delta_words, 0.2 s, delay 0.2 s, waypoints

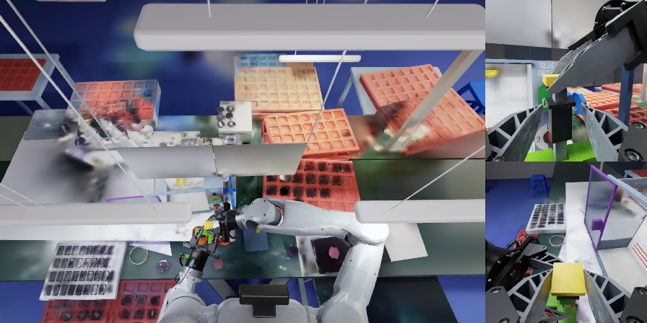R -117 976 280, -82 57 2, 3 1 100, 30. L -111 1013 281, 32 -7 95, 95 -1 -32, 43. Camera 1284, 1 87 49, 100 -1 0

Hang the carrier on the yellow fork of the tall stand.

R up 2 away 1 tipaway 0 close 30 L left 3 down 2 tipnear 1 cw 28 tipleft 3 open 1
